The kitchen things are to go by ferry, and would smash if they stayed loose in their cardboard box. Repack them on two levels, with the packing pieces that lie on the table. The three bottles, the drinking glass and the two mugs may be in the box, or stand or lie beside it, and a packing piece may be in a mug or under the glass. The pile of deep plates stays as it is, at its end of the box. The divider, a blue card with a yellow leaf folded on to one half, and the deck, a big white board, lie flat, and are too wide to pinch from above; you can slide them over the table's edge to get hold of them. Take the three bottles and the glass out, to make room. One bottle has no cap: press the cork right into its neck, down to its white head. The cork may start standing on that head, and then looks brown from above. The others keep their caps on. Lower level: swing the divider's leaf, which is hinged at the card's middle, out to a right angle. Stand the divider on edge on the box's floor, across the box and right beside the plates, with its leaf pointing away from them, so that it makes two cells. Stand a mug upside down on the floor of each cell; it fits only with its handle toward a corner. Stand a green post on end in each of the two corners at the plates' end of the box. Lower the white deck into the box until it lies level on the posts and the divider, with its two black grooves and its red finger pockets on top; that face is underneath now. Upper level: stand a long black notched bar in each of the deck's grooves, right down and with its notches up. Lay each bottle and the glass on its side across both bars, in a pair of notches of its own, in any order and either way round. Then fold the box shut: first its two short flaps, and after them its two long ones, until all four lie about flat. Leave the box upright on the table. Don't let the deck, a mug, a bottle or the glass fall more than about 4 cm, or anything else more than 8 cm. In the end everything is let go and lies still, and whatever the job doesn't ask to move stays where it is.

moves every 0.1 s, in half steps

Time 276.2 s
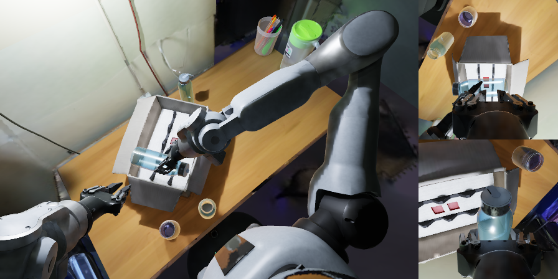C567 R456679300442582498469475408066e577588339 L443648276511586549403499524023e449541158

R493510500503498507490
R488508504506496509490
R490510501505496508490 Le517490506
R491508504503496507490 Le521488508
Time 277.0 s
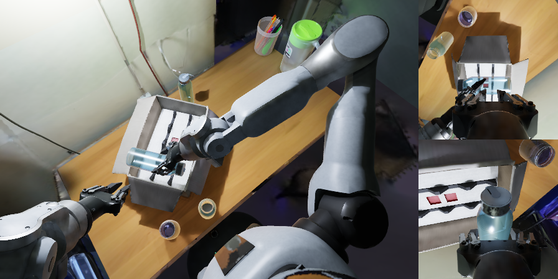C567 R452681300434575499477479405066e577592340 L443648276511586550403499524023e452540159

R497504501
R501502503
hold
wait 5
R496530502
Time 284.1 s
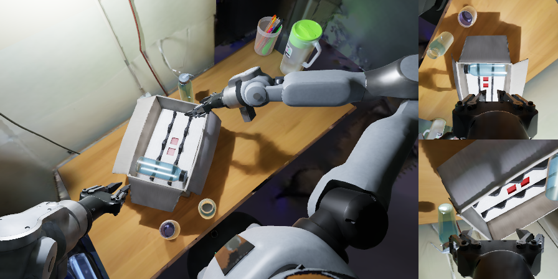C567 R480683356431570519446468422092e619605327 L443648276511586550403499524023e452540159

R523506576502508504500
R519510548502508501500
R514516545504504500500
R514522556507500500500
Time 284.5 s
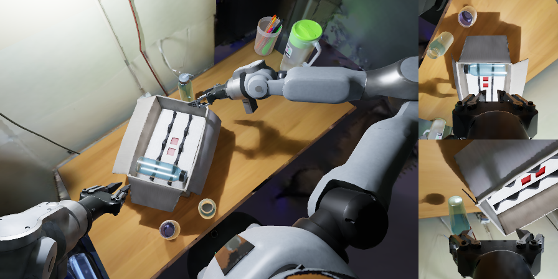C567 R483684369430567524444469423092e620606327 L443648276511586550403499524023e452540159

R520528572507502500500
R511518545
R507528540508496498500
R502538549515488498500
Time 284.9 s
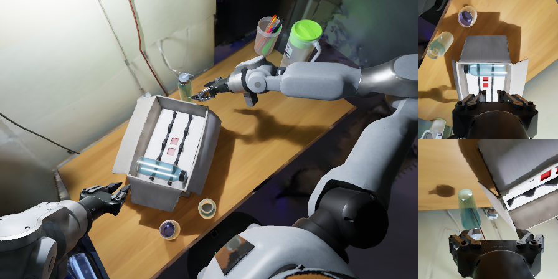C567 R484687380429565527447475419092e618606328 L443648276511586550403499524023e452540159

R512550560516490494500
R508554555517488492500
R503550544518484495500e471510519
R503550535514486493500e475512517
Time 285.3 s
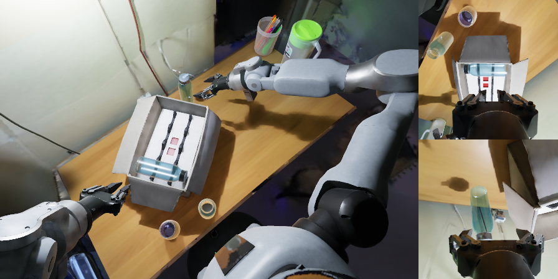C567 R485697390428564528455488411092e612607332 L443648276511586550403499524023e452540159

R505530522508494495500
R498520518507494497500
R498522518508492498500
R501526517507494497500
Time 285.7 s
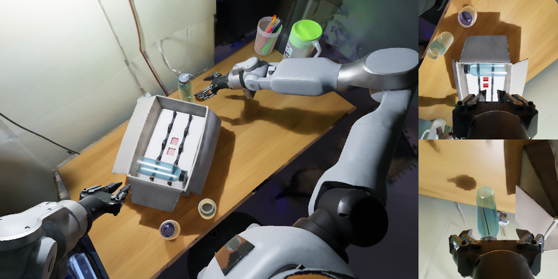C567 R484701394428564528460494409092e609608334 L443648276511586550403499524023e452540159

R504524512505494496500
R502518511505494496500
R502516511
R502516508503498499500
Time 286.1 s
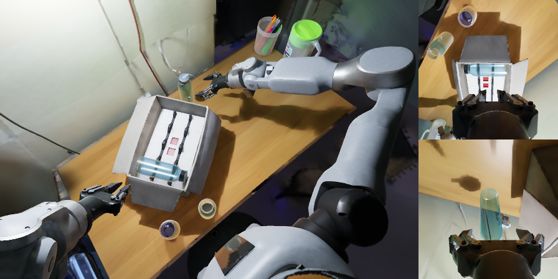C567 R484703396428564528462498407092e606608335 L443648276511586550403499524023e452540159

R501514506504496498500
R502516504504496498500
R501514506
R503514502
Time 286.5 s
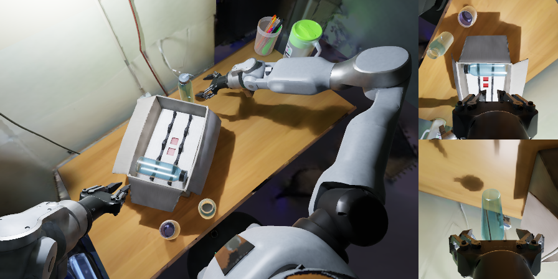C567 R484705397428564528464500407092e605608336 L443648276511586550403499524023e452540159

R503508502
R503504499
R501504498
R501504498
R501504498
R501504498
R501504498
R501504498
R501504498
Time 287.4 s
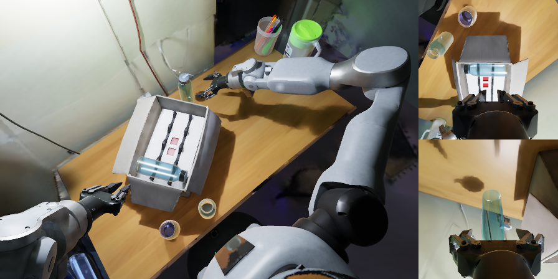C567 R484705397428564528464500407092e605608336 L443648276511586550403499524023e452540159

hold
hold
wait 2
R480520509
R459540516503498499500
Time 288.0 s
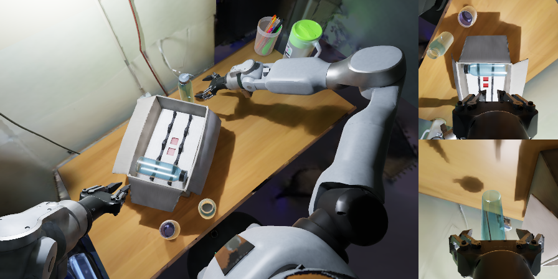C567 R482708398428564527465500406092e602609337 L443648276511586550403499524023e452540159

R467532514
R470528517
R465528521
R464530512
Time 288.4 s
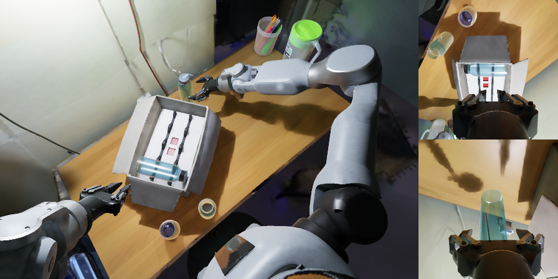C567 R474715401428564527465501406092e592612341 L443648276511586550403499524023e452540159

R482516510
R486512510
R484512511
R479514508
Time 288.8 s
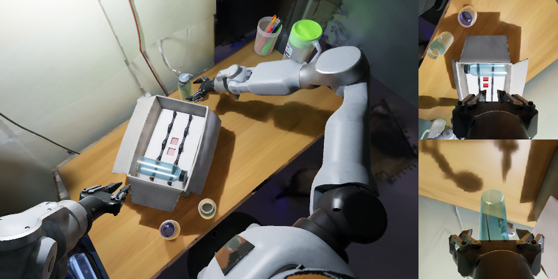C567 R471719402428564528465501406092e587614342 L443648276511586550403499524023e452540159

R484510506e471498505
R488508507e475494505
R493504507
R492500509
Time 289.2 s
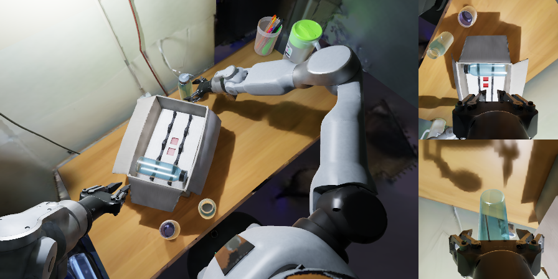C567 R469720403428564528465501406092e583614343 L443648276511586550403499524023e452540159

R491504506
R491506504
R492504505
R493500503e486494503
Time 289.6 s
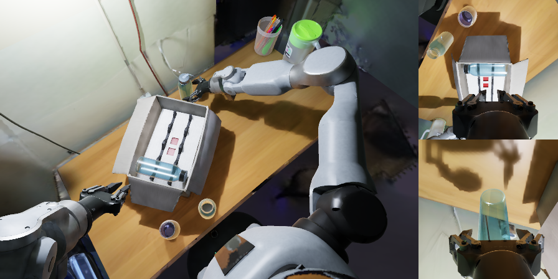C567 R467722403428564528465501406092e581615344 L443648276511586550403499524023e452540159

Re490492501
R501496503
R500492504
R500494504
R498494503
R500494504
R500494504
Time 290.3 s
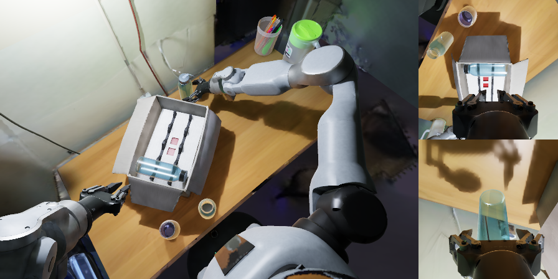C567 R467722403428564527465501406092e580614344 L443648276511586550403499524023e452540159

R500494504499502502460
R500494504499502502460
R500496504500500500460
R500496504500500500460
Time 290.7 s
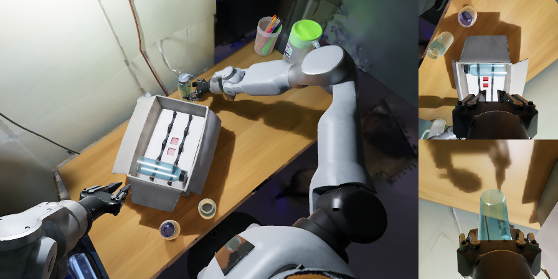C567 R467722403428564527465501406066e580614344 L443648276511586550403499524023e452540159

R500496504500500500460
R499496502500500500460
R499496502
R498494503
R498494503
R499496502
R499496502
R498496503
R498494503
R499496502
R501466503499502502490 L485522498503506492540
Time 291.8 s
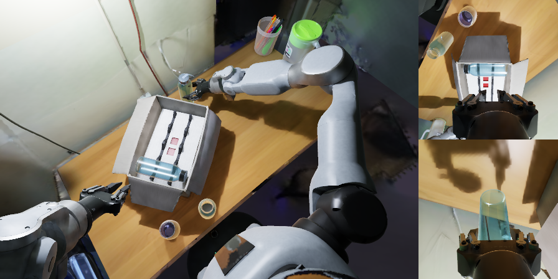C567 R467722403429565527465500406066e580614344 L443649276512586550403499525029e450541159

R501434503498504503490 L470544495504512486540
R497412508498504506490 L461556494505510482540
R495434508 L473534497503506488538e433544493
R497448505488508511490 L473536494509510487526e425562480
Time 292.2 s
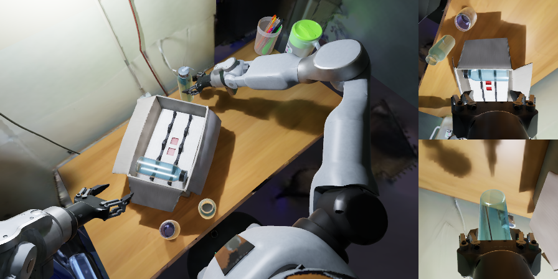C567 R468711403428564527463496407066e585609342 L437658275525582551406507534083e436549158

R503450502476516518490 L468546494515520481514
R504456509486512515490 L470540491508510484500
R504456509486512515490 L471532493512510489500e446568477
R502452504475516520490 L476536489519520486500e435594468
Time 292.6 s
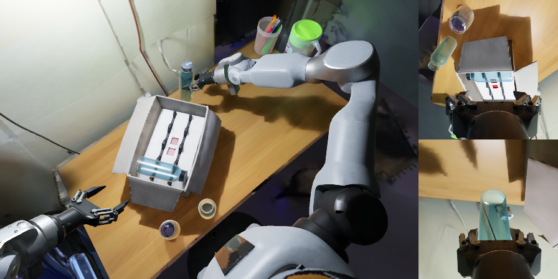C567 R469705403424560525455478414066e590609341 L432666273540573555413513547091e422563155

R505448508475518520490 L475556479516518482500
R505452508479516518490 L477560476511518486500
R502458504486512515490 L485554476506516490500
R501460506486512515490 L488552478504512493500e467566496
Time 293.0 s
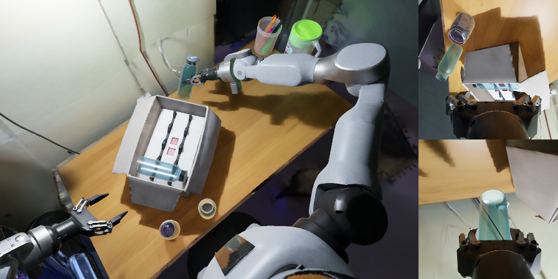C567 R471698403420555525449460424066e596610340 L429677268554565553421517559091e412578154

R501460506483512515490 L496558473503512492500e468568494
R503458507483512515490 L501562472501512491500
R504460505483512515490 L504560472504508493500
R503460502481514514490 L511560469508506495500
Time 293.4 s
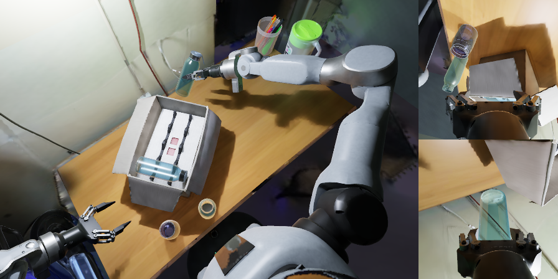C567 R472693404418551525447446435066e600610338 L431690262562560551427519566091e407589153

R503462502481514514490 L516562468509504494500e491562473
R500462500483512515490 L520558468512500493500e499572457
R500462500484514514490 L524554470516496494500
R502464497482514513490 L528552471515496495500
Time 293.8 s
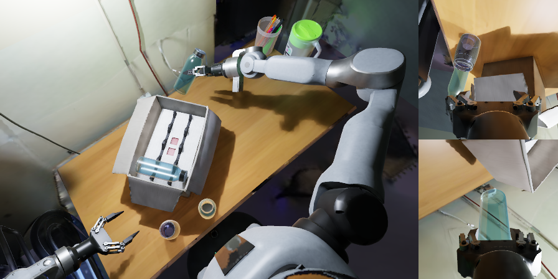C567 R473688403416548527446433450066e604611336 L435702256564553556428514568091e407602146

R499464494482514513490 L535554468516494494500
R498462496482514513490 L537552469519492493500e529584436
R495462492484514514490 L537552464519490493500e521564456
R495464492482516513490 L534546469520490494500e496522502
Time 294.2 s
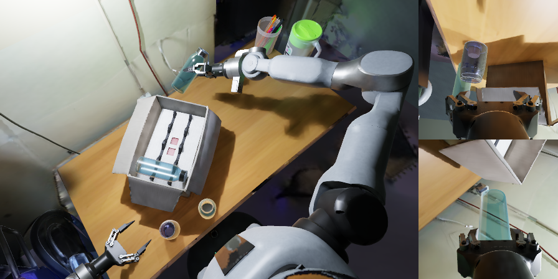C567 R474684401416546530446423466066e608611335 L442712249562541567425507566091e410614139

R496466488482516513490 L536552466520490494500
R495466490484514511490 L536552466515490495500
R496474495491508506490 L520534477508494495500
R494472494493508507490 L509520489503494499500e518532471
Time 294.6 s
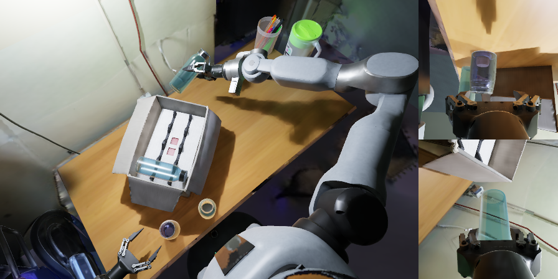C567 R474682399417545532447417480066e610612334 L449720244560533573422504562091e410618140

R495476497494508506490 L510522488
R494480498 L506516490503498499500
R495482504 L499506497507498497500e523536472
R497484505 L497502498514498497500e538556455
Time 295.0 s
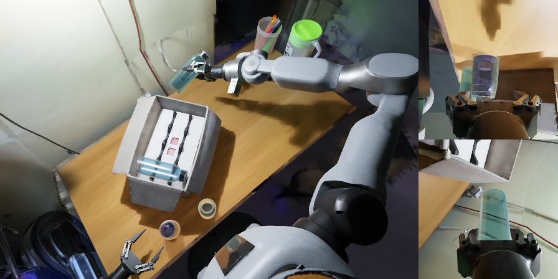C567 R473681398417545533448417483066e611612333 L450722244560533573421504562091e412623138

R496478500493508507490 L513524480522494495500e612630399
R495474492485514509490 L523542467528488494500e683688366
R491472480479518510490 L504540460525482495500e691674361
R488470474475522510490 L469544440514474500500e696640357
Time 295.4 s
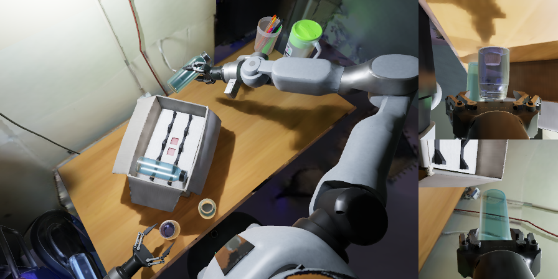C567 R473680396420547537450413501066e612612332 L461722249567520571427501569091e418637134

R487468468475522510490 L442544427505470503500e689604364
R486468467474522512490 L426542422498468506500e671568381
R486472470474524512490 L429538426493474507500e639540409
R486472470475524510490 L449526446492484505500e595524444
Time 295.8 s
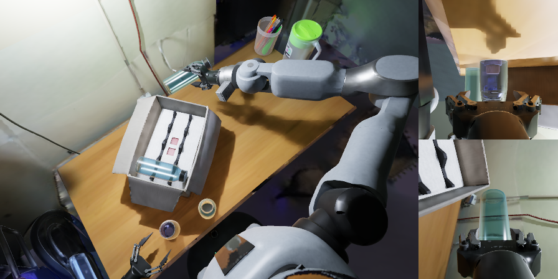C567 R472677390424550542459414529066e613612332 L455727240558520579420499560091e439651120

R486472467473522509490 L476508485498494503500
R484472466473522509490 L493498503
R484470469475522510490 Le538526493
R484472466475522510490 Le548534492
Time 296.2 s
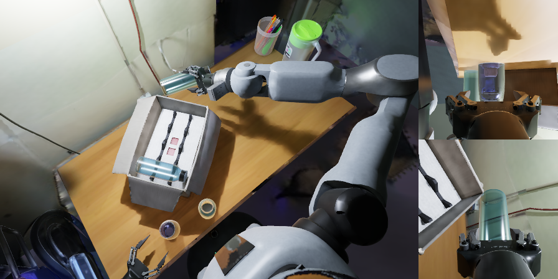C567 R471675383430556544470421554066e611612333 L453727239557521579419498559091e446655118

R484476466475522510490
R482480465474522512490
R484482466472522511490 Le532522499
R484484466473520509490 Le540530500
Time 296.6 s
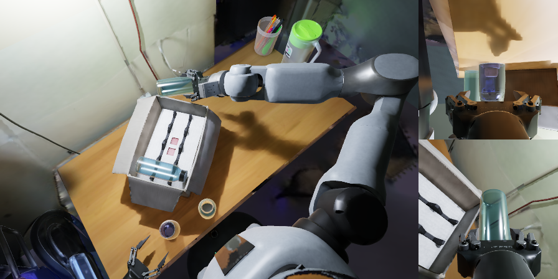C567 R469674376434562543486434574066e608611334 L454728239557521579419499559091e451658117

R484488466473520509490e479484510 L498498503
R484492466473522509490e473452509 L496498502
R484494469474522507490
R483496468475520505490 Le528520501
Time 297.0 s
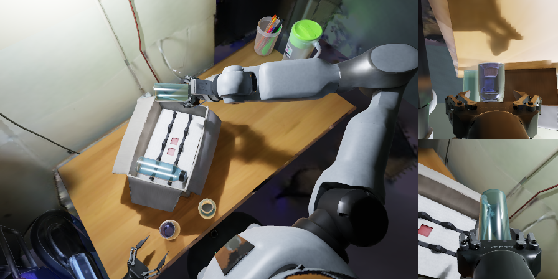C567 R467676368438568539503453588066e604606336 L454727239557521579419498559091e454660117

R484504469475518505490 Le531524503
R486502474480514506490 L495496504
R487502482484512506490 L496498502
R491498492492506505490e486468500
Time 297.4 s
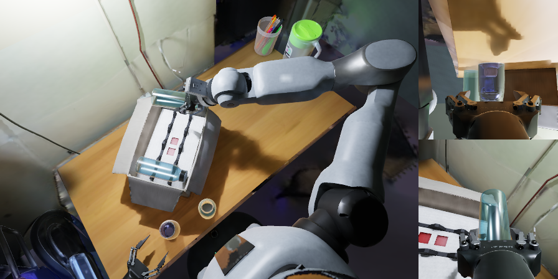C567 R465679362440572534513467593066e600604337 L453727239557521579419498558091e458663118

R491496492493506503490e485458498
R493492496493508503490 Le512508500
R490492494492506505490 Le513510501
R493494496495506504490e488470497
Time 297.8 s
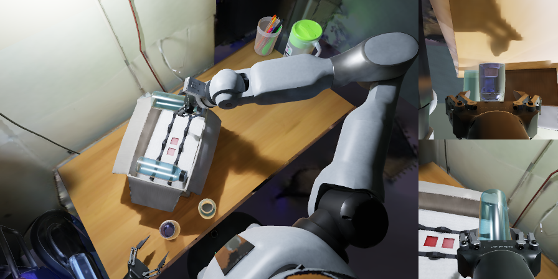C567 R465680360441574532518473595066e598599337 L454727239557521579419498559091e459664118

R490494496495504504490e483462496
R492492497496504502490
R492494497495506504490
R491492499495504504490e489470495
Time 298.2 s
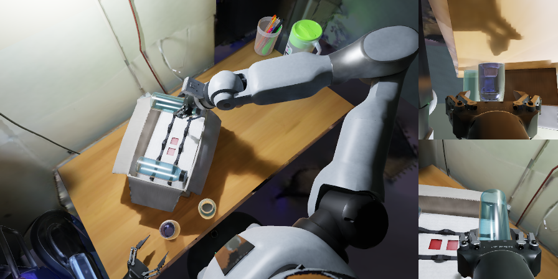C567 R464681358441575531522478595066e595595337 L453727239557521579419498559091e459664118

R493492500e489470495
R496486507
R496488507
R494488506
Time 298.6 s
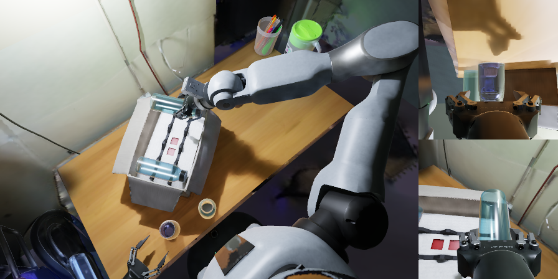C567 R464681358442575530522479595066e594592337 L453727239557521579419498559091e459664118

R494488506
R494488506
R495488504
R495488504
R496490502
R496492502
R496492502
R496492502
R496492502
R496492502
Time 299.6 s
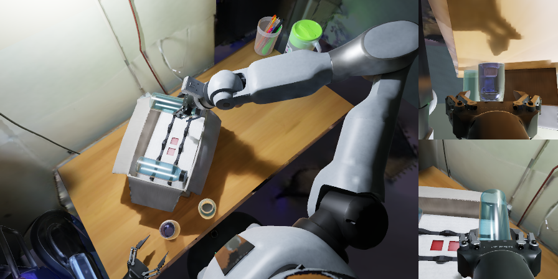C567 R464681358441575530522479595066e594592337 L453727239557521579419498559091e459664118

R498494503
R499494502
R499496502
hold
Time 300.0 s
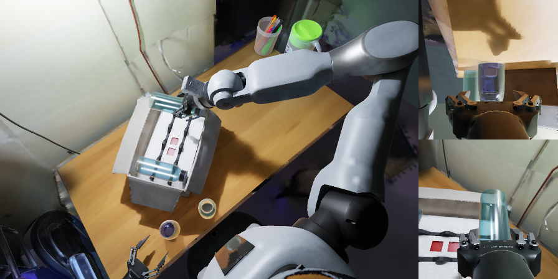C567 R463680358441575531522479595066e594592337 L453727239557521579419498559091e459664118

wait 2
R499528502
R498558503
R504560498
R505560496e474498507
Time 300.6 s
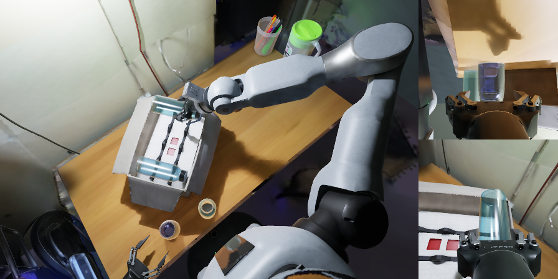C567 R463688359440574531522479595066e592594338 L453727239557521579419498559091e459664118

R500554500e471498508
R507558500
R504534500
R504530498
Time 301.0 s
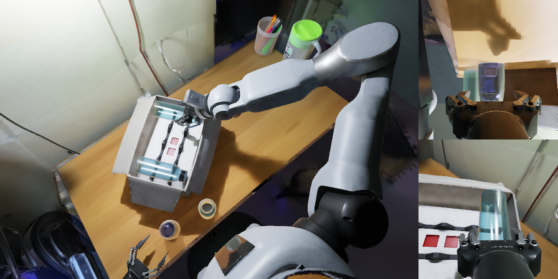C567 R463696359440574531522479595066e588595339 L453727239557521579419498559091e459664118

R502530501
R503534499
R503528499
R503522499
